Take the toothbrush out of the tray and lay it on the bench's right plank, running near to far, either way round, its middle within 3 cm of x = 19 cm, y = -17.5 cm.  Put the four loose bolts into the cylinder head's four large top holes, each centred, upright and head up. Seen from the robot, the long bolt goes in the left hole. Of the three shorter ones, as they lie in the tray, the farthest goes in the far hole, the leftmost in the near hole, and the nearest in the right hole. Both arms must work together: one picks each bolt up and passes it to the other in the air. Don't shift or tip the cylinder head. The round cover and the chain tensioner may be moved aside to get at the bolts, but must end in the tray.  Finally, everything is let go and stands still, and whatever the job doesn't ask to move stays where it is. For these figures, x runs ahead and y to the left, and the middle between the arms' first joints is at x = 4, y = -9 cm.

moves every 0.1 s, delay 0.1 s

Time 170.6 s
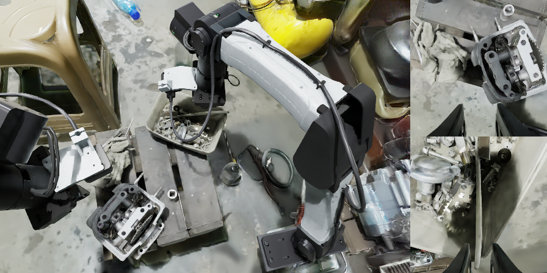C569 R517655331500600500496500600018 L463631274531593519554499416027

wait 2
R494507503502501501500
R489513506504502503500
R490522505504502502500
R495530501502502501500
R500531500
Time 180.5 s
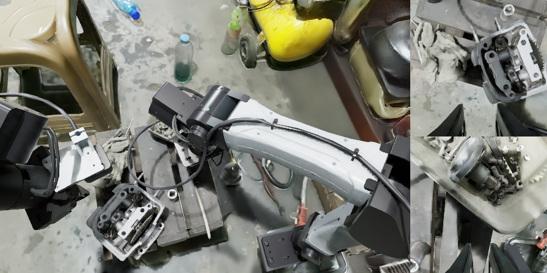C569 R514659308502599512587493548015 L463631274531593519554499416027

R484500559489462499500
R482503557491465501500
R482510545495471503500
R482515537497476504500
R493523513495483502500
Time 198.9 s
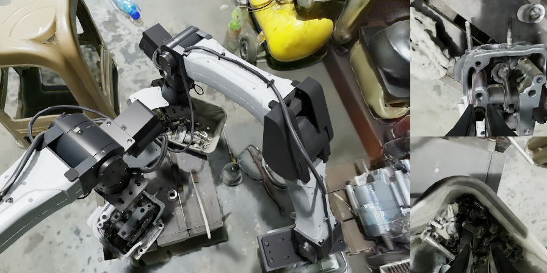C569 R495670327481597488453501588016 L477650278500600501578500438011

L500505500
L500505500
L500505499498500501490
L499506499
L499507499497500502490
L500509500497500502490
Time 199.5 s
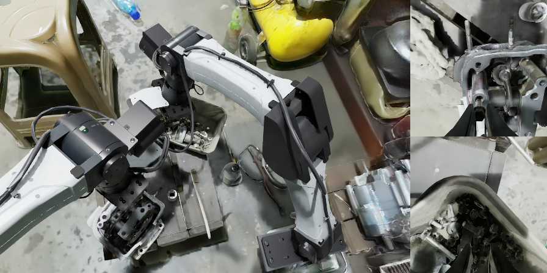C569 R495670327481597488453501588016 L477651278500600500578500438011

L502510502496500503490
L502509503497500502490
L502505503
L503501503
L502501503
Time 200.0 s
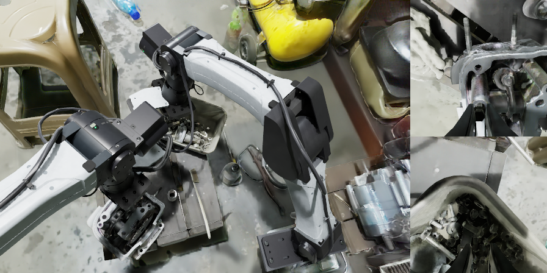C569 R495670327481597488453501588016 L477653278497600496578500438011

L502501503
L502501503
L502501503
L502501503
L502501503
L502501502
L502501502
L502501502
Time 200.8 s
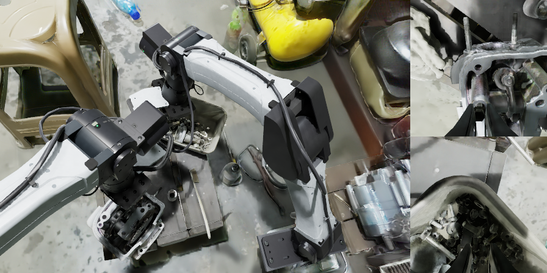C569 R495670327481597488453501588016 L477653278496600495578500438011

L502501502
L502501501
L502501501
L502501501
L501501501
L501501502
L501501501
L502501501
L502501501
L501501501
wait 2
L502501501
hold
L500501500506500495490
L499501499511500491490
L498503498516500488490
L499505499517500487490
L499504500515500489490
L499502500513500491490
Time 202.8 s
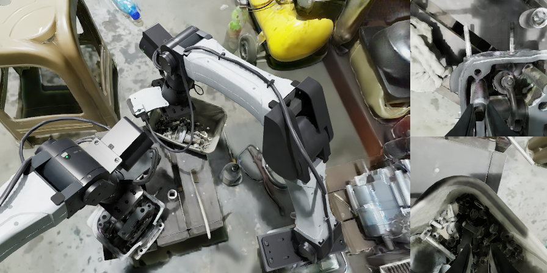C569 R495670327481597488453501588016 L476656277511599513578500438011

L500498501508500494490
L499498501505500497490
L499498501
L499498501
L499498501
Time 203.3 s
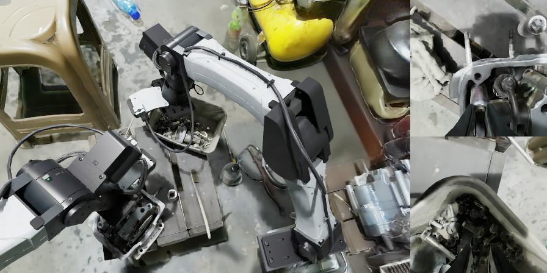C569 R495670327481597488453501588016 L476656277516597519578500438011

L499498501
L499498501
L499498500
R500498499497516497500 L499498500
R501496498494533495500 L499498500
R501494497492547493500 L499498501
R500493497492554492500 L499498501
R499492497492557491500 L499498501
R499491498492559492500 L499498501
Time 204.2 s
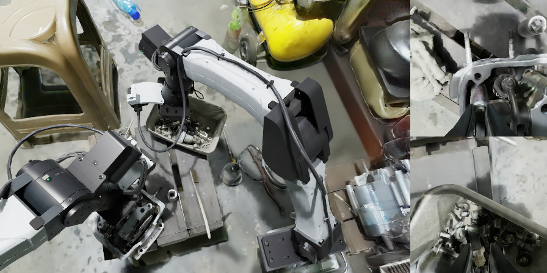C569 R495670326483598487500513599016 L476656277516597519578500438011

R499490499493560492500 L499498501
R499491500493561492500 L499498501
R499492500494561493500 L499498500
R498493500494561493500 L500498500
R498494500494561493500 L499498501
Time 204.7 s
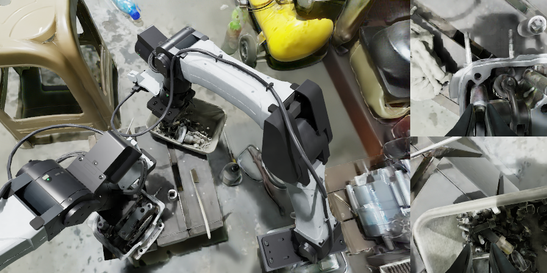C569 R495668324484598489566519573016 L476656277516597519578500438011

R499497500494562493500 L499498501
R499500499494562492500 L499498501
R500502498494562492500 L499498501
R501503498494562492500 L499498500
R502503497494561492500 L499498500
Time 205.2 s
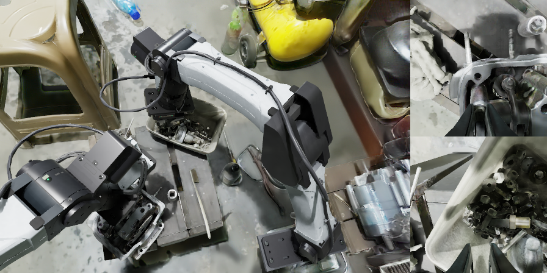C569 R494668323485598489598516508016 L476656277516597519578500438011

R502502500497545494500 L499498501
R501501502499528496500 L499498501
R501500503502515498500 L499498501
R501500504503508498500 L499498500
R501500504503504499500 L499498501
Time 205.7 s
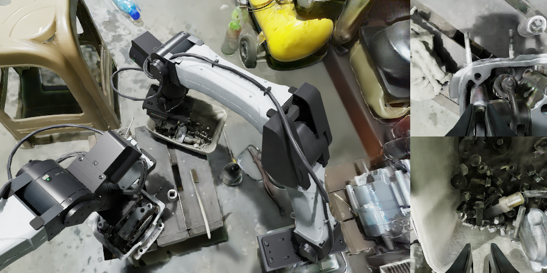C569 R494668322486598489595510471016 L476656277516597519578500438011

R501500503503502499500 L499498501
R501500503503501499500 L499498501
R501500502 L499498501
L499498500
L499498500
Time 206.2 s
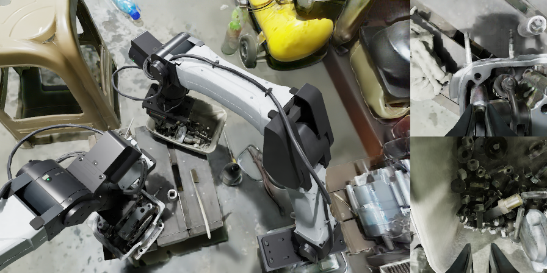C569 R494668322487599492595510469016 L476656277516597519578500438011

L499498500
L499498501
L499498501
R499506500499499499500 L499498501
R497511500 L499498501
R497511500 L499498501
R497515500497499498500 L499498500
R498518500497499497500 L499498500
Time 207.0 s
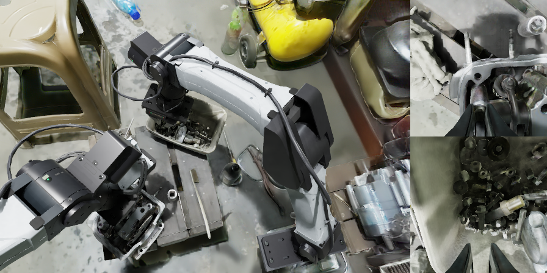C569 R494668323486599493595511470016 L476656277516597519578500438011

R498521500496499496500 L499498500
R498519500496500497500 L499498501
R498518500497499497500 L499498501
R499518499497499497500 L499498501
R499517500497500497500 L499498500
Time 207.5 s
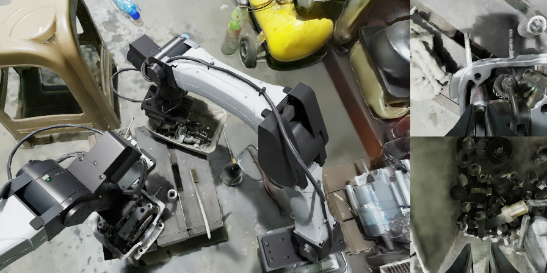C569 R494671323488599491595509470016 L476656277516597519578500438011

R499519500496500497500 L499498501
R499519500496500497500 L499498501
R499516500497499497500 L499498501
R498513500497499498500 L499498500
R498511500 L499498500
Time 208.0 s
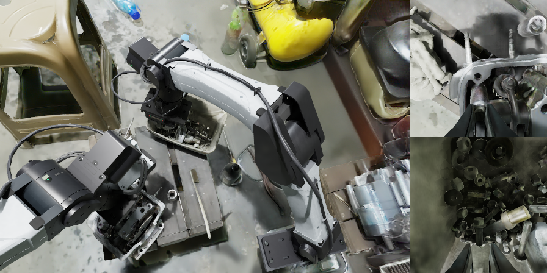C569 R494673322489599490595507470016 L476656277516597519578500438011

R498511500 L499498501
R499512499497500498500 L499498501
R500511499498500498500 L499498501
R501507498 L499498501
R500502499 L499498500
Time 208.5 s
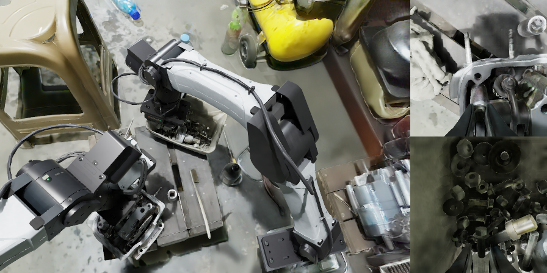C569 R493676323491599489595505469016 L476656277516597519578500438011

L499498500
L499498501
L499498501
L499498501
L499498500
R500501499499500500484 L499498500
R500501499499500500484 L499498501
L499498501
L499498501
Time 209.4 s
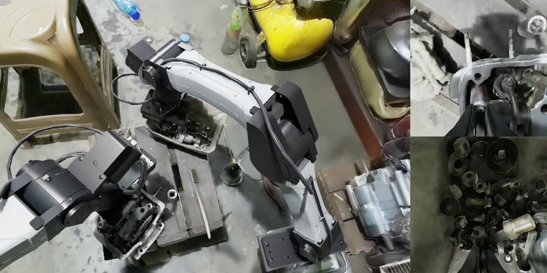C569 R494676323491599488595505469004 L476656277516597519578500438011

L499498500
L499498501
L499498501
L499498501
L499498500
L499498500
L499498501
L499498501
L499498501
R499487502503500503496 L499498500501500500516
R498473503505500505496 L499498500501500500516
R499461504507500507496 L499498500501500500514
R499448505509500510496 L495499496
R502442504510501510496 L490495489496499504500
R505442503509501510496 L486490485494500506500
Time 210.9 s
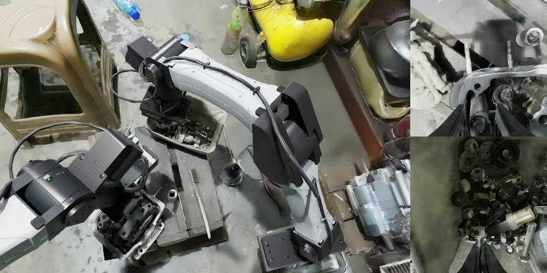C569 R492669323486599493595511470004 L478656278518596521578499438026

R504456495505488512496 L497477496499500501500
R502469487502474515496 L511463510506500494500
R503476483502464516496 L516464516511502488500
R503476484504459517496 L514472514512504486500
R502472486507457520496 L511478512513505485500
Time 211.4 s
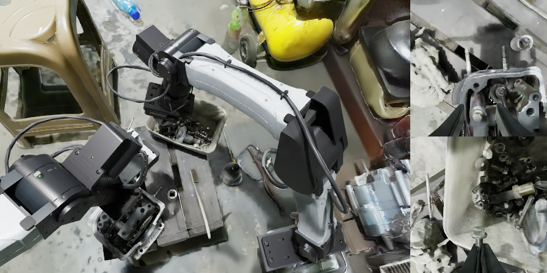C569 R493662319476596487597524496004 L480648280523594525577498437026

R502470486509455521496 L509482512514506484500
R503470485510455523496 L510483513515506484500
R503471485511455523496 L512482515516507484500
R503472484512456524496 L514479516517508483500
R502471485512457525496 L514478517518507483500
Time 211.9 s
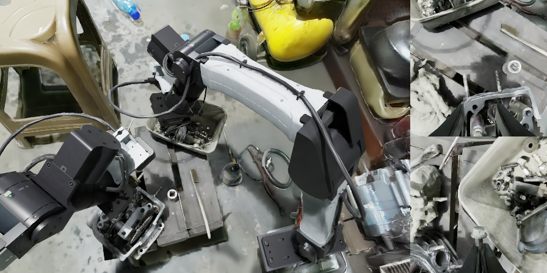C569 R494659314465591477578542546004 L482646284541584536573494432026

R502471484513457527496 L513476517519507483500
R502471484514458528496 L514475516519507483500
R503471483515459529496 L514473517520507483500
R502471483516459530496 L514472517521507482500
R502470483516460531496 L513471516522507482500
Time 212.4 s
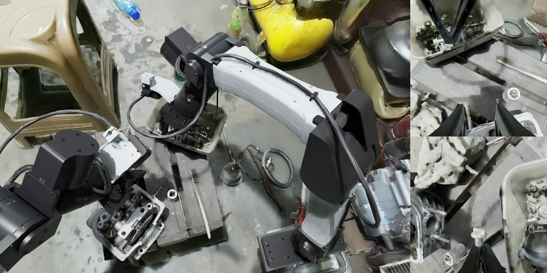C569 R495656309455583467533549580004 L485643288557568547567494426026

R502471483517461532496 L513469516522507482500
R502472483518463533496 L513467516523507482500
R502472482518464534496 L513465516524506482500
R500473483519465535496 L509473515521504485500
R499474485519465536496 L505480515518501487500
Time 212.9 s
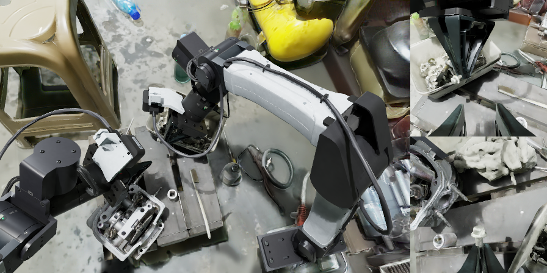C569 R496653304446573458478536591004 L488641292570547554563497422026

R499479485520466534496 L509490516513501491500
R500482486521467532496 L514501516508501495500
R500484488516477524496 L517506514504501497500
R501484491510486517496 L516507511503501497500
R501483493505493511496 L514502508503501497500
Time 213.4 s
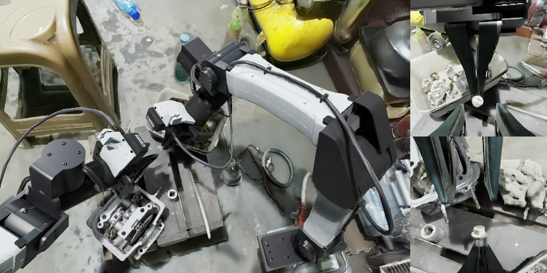C569 R496653301442566453441506581004 L492646297572541556562499421026

R502483494502497508496 L510500507502500498500
R502483494500499506496 L507497505502499498500
R502483494499500505496 L506495504502499498500
R502485495499500504496 L504492504503499498500
R502488497 L503492503503499498500
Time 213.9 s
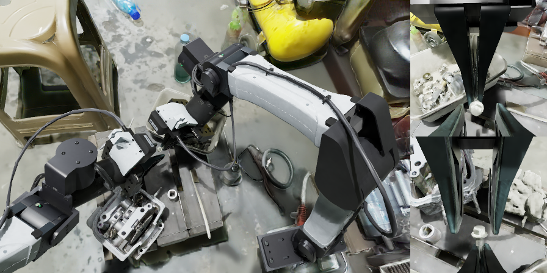C569 R495650300439564453439500579004 L494648298573541555561498421026

R502495497 L503492503
R502500498 L503493503
R501501499 L502494502
R501501499 L502495502
L501496502
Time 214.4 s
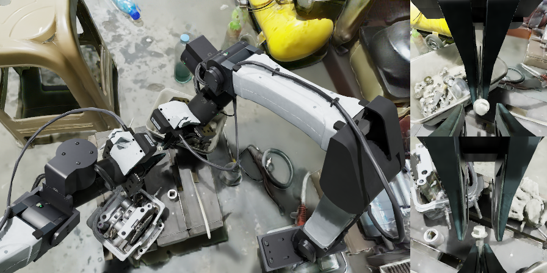C569 R496648299439562452439501579004 L494647298573539556562499421026

L501497501
L500498501
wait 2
L501496499
L501493498
L501493498
L500493499
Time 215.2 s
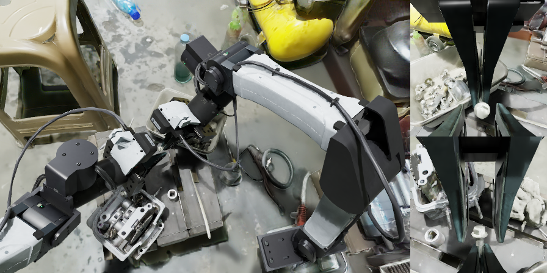C569 R496648299439562452439501579004 L495647298573539557562499421026

L500493500
L500493500
L500493500
L500493500
L500493500
L500494500
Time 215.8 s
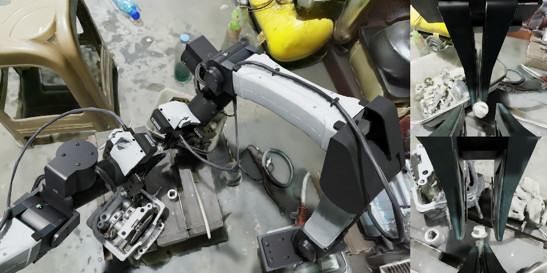C569 R496648299439562452439501579004 L494646298573539557562499421026

L500498500
hold
hold
hold
L500500500500500500474
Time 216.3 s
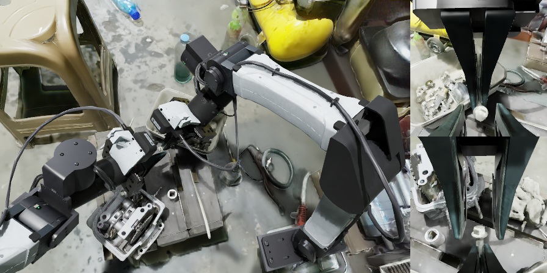C569 R496648299439562452439501579004 L494645298573538557562499421026

L500500500500500500474
L500500500500500500490
L500500500500500500491
L500501500500500500491
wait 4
R500501501501500500522
R500501500501500500522
R500501501501500500516
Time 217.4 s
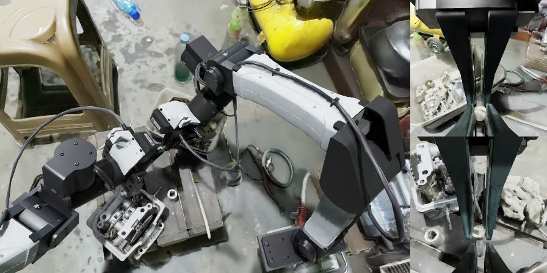C569 R496648299439563452439501579024 L494645298573538557562499421011

hold
hold
hold
hold
hold
R510500505499503495500 L484522482487498512491
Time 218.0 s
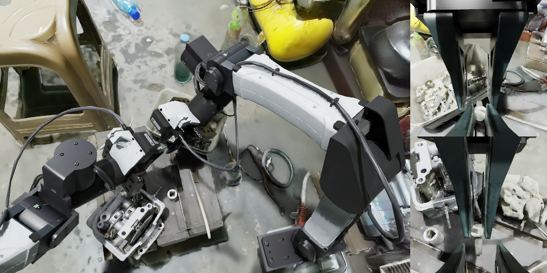C569 R496649300439563452439500579025 L494645298573538557562499421011

R521500511498505489500 L468544464474496524491
R523501516496512482500 L461539452469497531491
R519500518495517478500 L461524448471498534491
R512502514491524473500 L465510447473500536491
R509505511489530469500 L466504444473502538491
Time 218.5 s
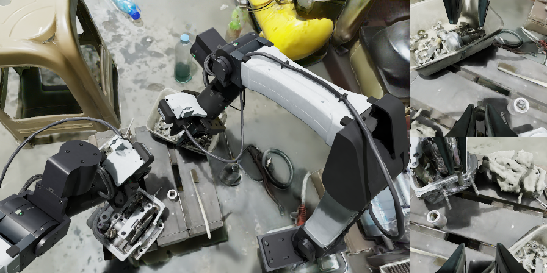C569 R502649306444572459453513587025 L487650286556570545565496424011

R507506510488535468500 L466503444471502539491
R505506509488538467500 L465504443470502540491
R505506511489540468500 L469506448471500538491
R505505512490542469500 L473504451472499536491
R506508512492544470500 L478505459477498529491
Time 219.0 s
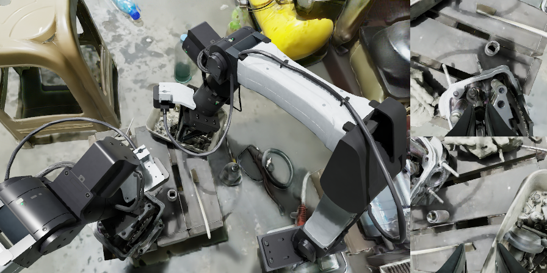C569 R504651309458586470503534594025 L485645272526595520561500421011

R506510511493545471500 L483505465482497524491
R505510512495546472500 L479512464486496519491
R504509514497546474500 L478514464489497515491
R504508514499547475500 L479511473492497511491
R505508514501548476500 L480509481493497509491
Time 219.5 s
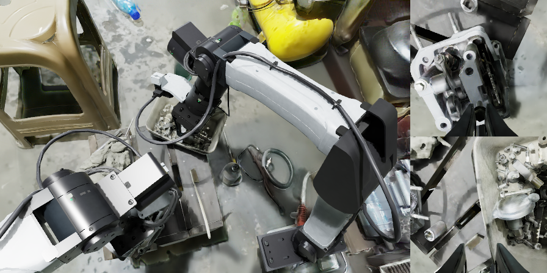C569 R506654312475595482560530574025 L483648262509599506561499421011

R505507514503549478500 L482503488495497507491
R504507515505549479500 L484502490496498506491
R501507516506548483500 L485502491496498506491
R498508517508548485500 L485502491497498505491
R499513511506543487500 L487502492497499505491
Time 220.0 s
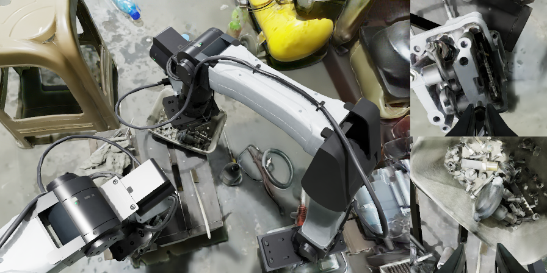C569 R506656315491599494595510529025 L482649260506600504562500422011

R499517507504539489500 L490501494498499503491
R500514505503527492500 L495500497
R500509506503516495500 L498500499
R500505506503508497500
R499504505503504497500
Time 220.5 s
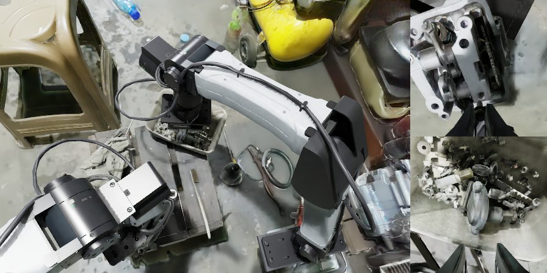C569 R506659315498600497600502497025 L479649258503600502563500422011

R499504505503502498500
R499504505503500498500
R499504504
R499503503
R499502501
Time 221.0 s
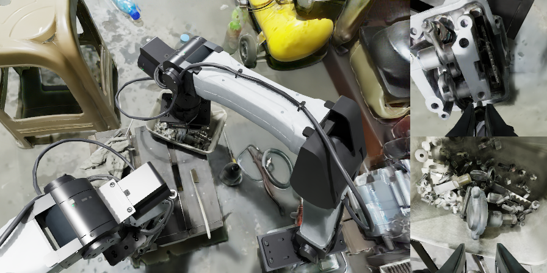C569 R506660316500600499600500495025 L479649258503600502563500422011

hold
hold
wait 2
R500506500498500498506 L500501500500501501491
R499513501497500497506 L500502499
R499513501497500497500 L500502499
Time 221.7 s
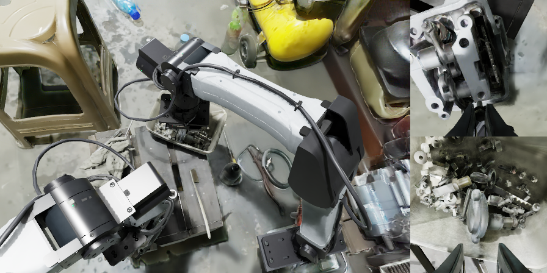C569 R506662317501600499600499496031 L479649258503600502563500422011

R500513500497500497500 L500503499
R500509500498500498500 L501503499
R499509501498500498500 L501502499499501501491
R499508501 L502502499
R499507501498500499500 L502501499
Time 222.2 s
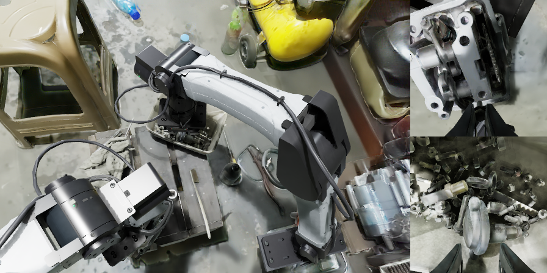C569 R506668317506600495600494496031 L479649258502600502563500422011

R499506501498500499500 L502501499
R499507501 L502501499
R500505501499500499500 L502501500
R500504500
R500504500498500499500
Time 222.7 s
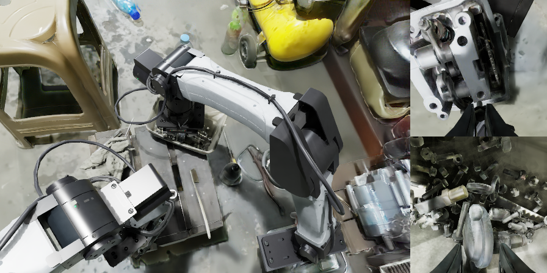C569 R506670317507600494600493496031 L479650258502600502562500422011

R500504500
R500503500
hold
hold
hold
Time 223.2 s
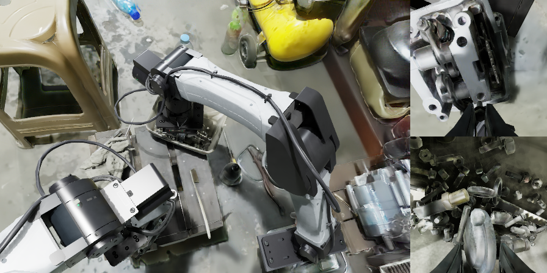C569 R505671317507600494600492496031 L479650258502600501562500422011

hold
R502499499
R502500498
R502500498
hold
hold
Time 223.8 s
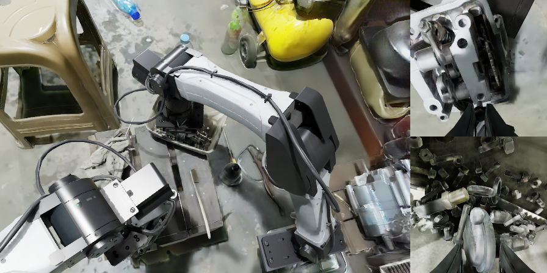C569 R506671317508599493600492496031 L479650258502600502562500422011

hold
hold
hold
L501502500
L503503501499501501491
L503504500
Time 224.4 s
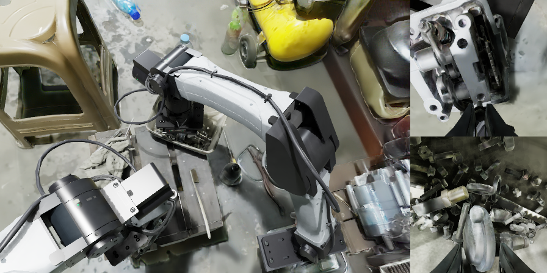C569 R506671317508599492600492496031 L479650258501600501562500422011

L502504500
L500503499499500501491
L499502499
L498503498499500502491
L498503498
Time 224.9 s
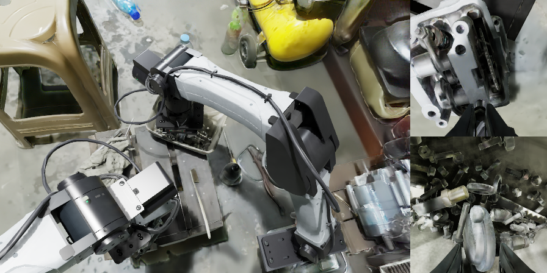C569 R506671317508599492600492496031 L480651259501600501562500422011

L498504498498500502491
L497505498498500503491
L499507499497500503491
L500507500497500503491
L501508501497500503491
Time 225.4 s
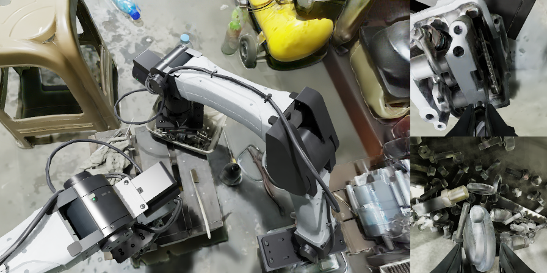C569 R506671317508599492600492496031 L480652259498600499562500421011

L500508501498500503491
L500507500
L499507500
L499507500
L500507500
L500507500
L500507500
L500507500
L501501501
L502494502500500500491
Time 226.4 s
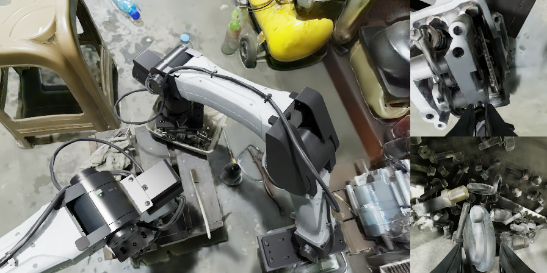C569 R506671317508599492600492496031 L481652259497600498562500421011

L500492502501499498491
L498489501502499495491
L494488499502499494491
L492486498503499492491
L492490497502499494491
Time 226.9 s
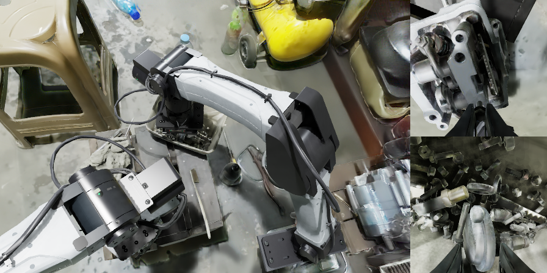C569 R506671317508599492600492496031 L482649260501600501562500421011

L493497497500499496491
L494502496
L494503496
L495501497
L495500497
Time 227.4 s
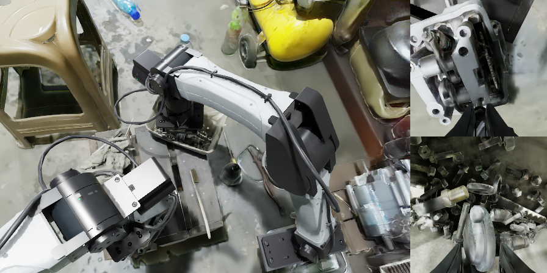C569 R506671317508599492600492496031 L481649260504600501562499421011

L495499497
L495499497
L497498498
L498499498
hold
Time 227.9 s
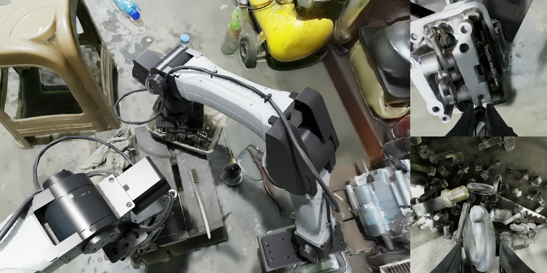C569 R506671317508599492600492496031 L480648259505600501562498422011

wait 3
L499502499499500501491
L498504497499500502491
L498505496498500503491
L498506496498500503491
L498504497
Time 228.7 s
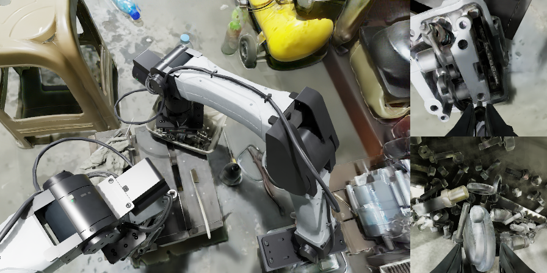C569 R506671317508599492600492496031 L479649259504600500562497422011

L499504498
L499503499
L500503499
L500503499
L500503498
L500503499
L500503499
L500502499
hold
